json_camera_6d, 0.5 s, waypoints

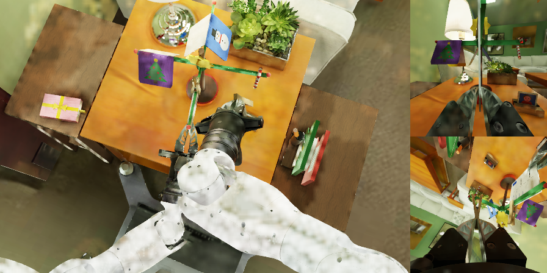R 70 -84 1001, 25 -61 76, -93 7 36, 8. L -40 -25 1258, 19 -97 16, 98 18 -4, 3. Camera 1336, 0 -22 -98
{"right": {"position": [0.070, -0.084, 1.001], "rotation": [0.274, 0.792, 0.545, -0.929, 0.071, 0.364], "gripper": 0.008}, "left": {"position": [-0.040, -0.025, 1.258], "rotation": [-0.010, -0.166, -0.986, 0.982, 0.182, -0.041], "gripper": 0.003}}

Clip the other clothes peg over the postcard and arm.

{"right": {"position": [0.007, -0.089, 1.001], "rotation": [0.039, 0.822, 0.568, -0.983, -0.070, 0.168], "gripper": 0.000}, "left": {"position": [-0.041, -0.025, 1.259], "rotation": [-0.011, -0.164, -0.986, 0.982, 0.183, -0.041], "gripper": 0.000}}
